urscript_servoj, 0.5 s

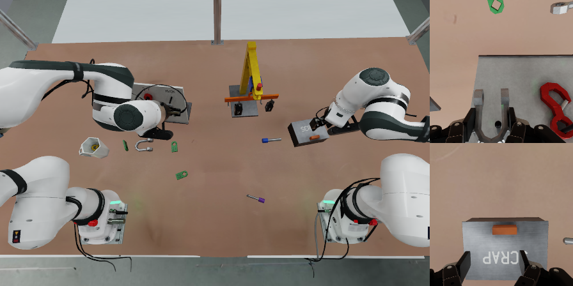R joints -100 58 106 -161 -67 113 -129, 328 -453 122, 1 -3 -100, -18 98 -3, 68. L joints -88 -19 46 -153 75 148 84, 383 220 195, 55 -6 -83, 12 99 0, 47. Camera -53 19 935, 36 1 -93, -1 -100 -1
servoj([-1.7500, 1.0173, 1.8460, -2.8050, -1.1767, 1.9799, -2.2507]) # right
rq_move(60) # right
servoj([-1.5284, -0.3303, 0.8037, -2.6720, 1.3139, 2.5910, 1.4581]) # left
rq_move(120) # left

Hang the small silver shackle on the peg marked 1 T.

servoj([-1.5096, -0.4085, 0.7776, -2.7167, 1.3160, 2.5424, 1.4672]) # left
rq_move(234) # left
